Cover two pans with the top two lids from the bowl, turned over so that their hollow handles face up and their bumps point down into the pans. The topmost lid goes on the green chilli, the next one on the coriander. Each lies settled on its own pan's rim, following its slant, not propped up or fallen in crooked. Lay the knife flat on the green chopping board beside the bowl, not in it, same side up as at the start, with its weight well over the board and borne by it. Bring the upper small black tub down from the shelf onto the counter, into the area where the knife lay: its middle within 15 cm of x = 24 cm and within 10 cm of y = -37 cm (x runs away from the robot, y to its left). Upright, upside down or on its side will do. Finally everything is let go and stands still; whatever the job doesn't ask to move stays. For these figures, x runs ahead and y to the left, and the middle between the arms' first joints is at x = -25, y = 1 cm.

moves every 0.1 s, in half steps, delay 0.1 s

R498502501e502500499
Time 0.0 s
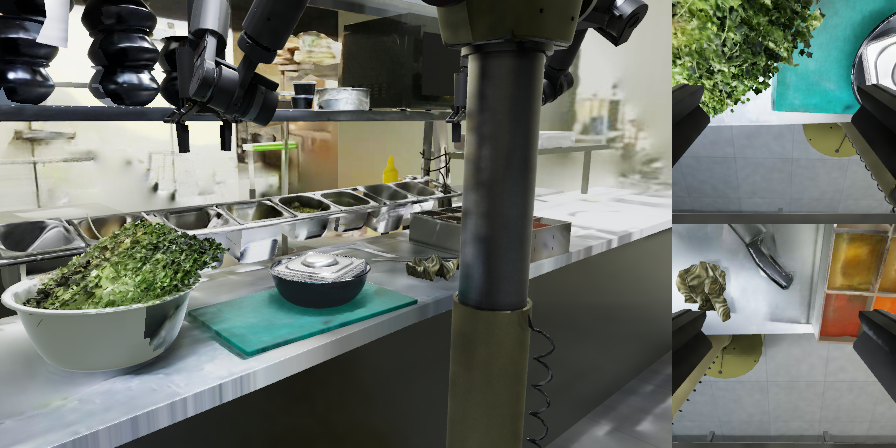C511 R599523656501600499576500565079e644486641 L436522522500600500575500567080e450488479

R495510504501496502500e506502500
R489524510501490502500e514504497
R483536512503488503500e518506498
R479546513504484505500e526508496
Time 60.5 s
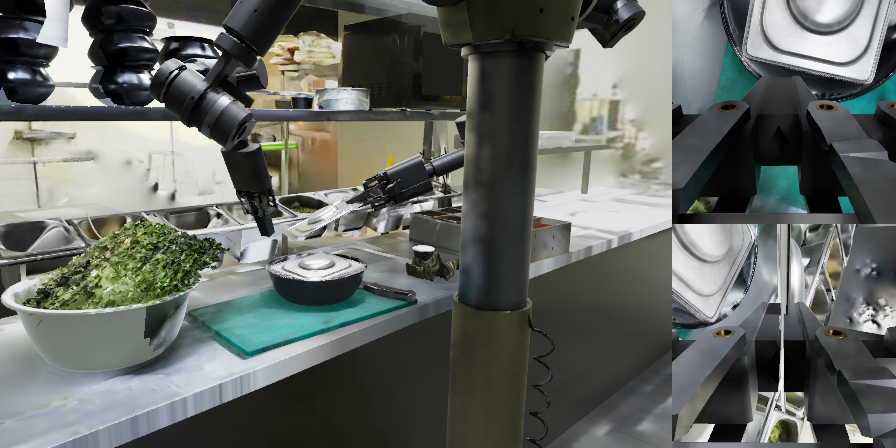C511 R509554585408539499461408499002e628486634 L463564547521593531582500443000e444490450

R515458531487534498498 L472438497
R513458533487534498498 L472438497
R506476519494520500498 L482462498
R501494504 L494488500
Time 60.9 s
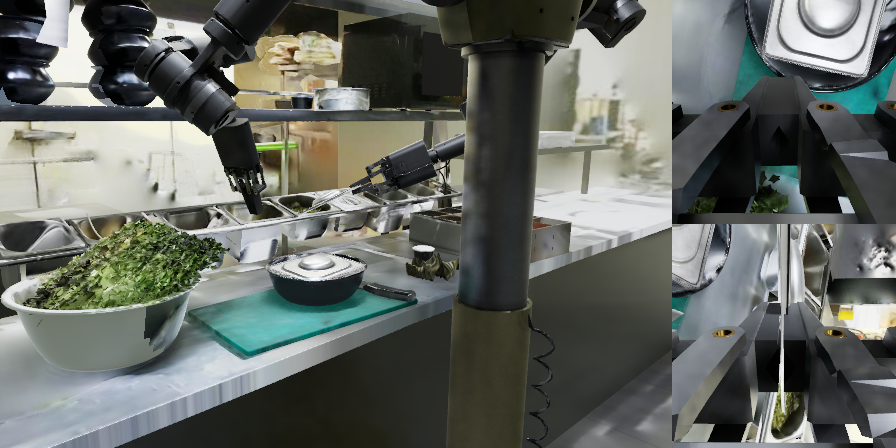C511 R512546593410540517462409516002e628488632 L457552547521593531582501443000e439485450

Re495492504
Re494490506
hold
hold
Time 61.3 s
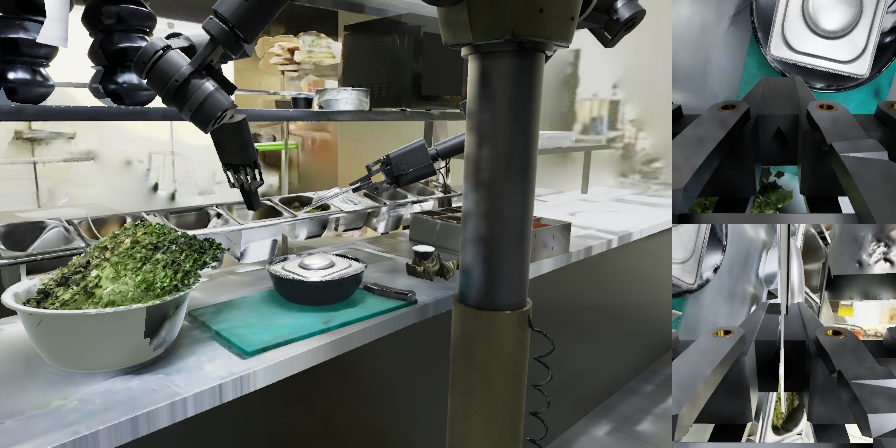C511 R512546592410540518463409516002e627488632 L456551547521593531582501443000e439484451

hold
R497498499496500499498e499496503
R487496492488502502498e497502497
R473496482476508504498e495514485
R460492475464512506498e494522475
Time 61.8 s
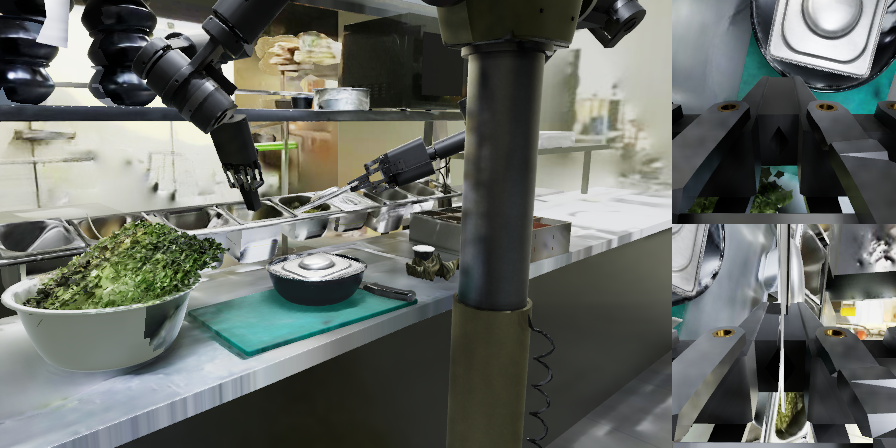C511 R510545592410540517464410523002e627489631 L456551547521593531582501443000e439484451

R451486466452514508498e494528468
R442480465444518508498e493532460
R432474466434522512498e490536453
R427468472424524513498e490536446
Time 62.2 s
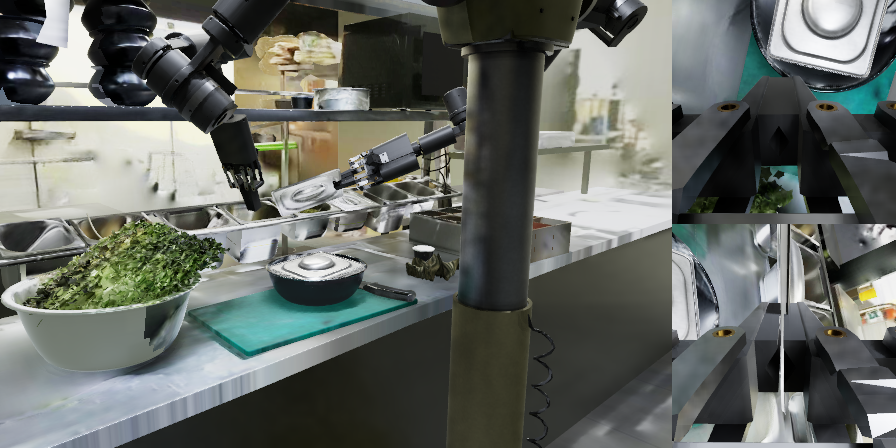C511 R499542585409541513474423559002e626495623 L456551547521593531582501443000e439484451

R424460481418528515498e493536441
R423456498413532517498e491536436
R427454514409534518498e492534433
R432456536406536521498e494532432
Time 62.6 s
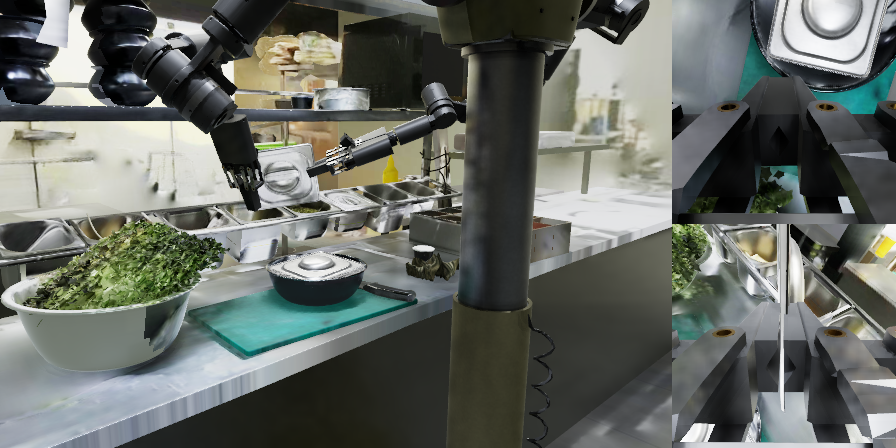C511 R483533584407536509499472596002e624502611 L456551547521593531582501443000e439484451

R441460556405538524498e496528432
R455472579405542524498e496526432
R470482599405544525498e496522432
R486496615410546528498e497518435
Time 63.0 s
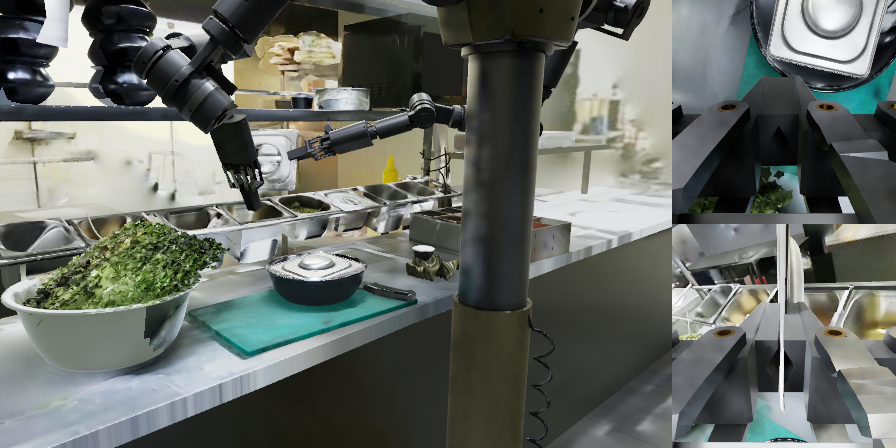C511 R471526598405528515526542587002e623508597 L456551547521593531582501443000e439484451

R505514627415548529498e499514439
R523532632422548526499e498510444
R539544628429546526499e499508448
R552554618439544525499e499506454
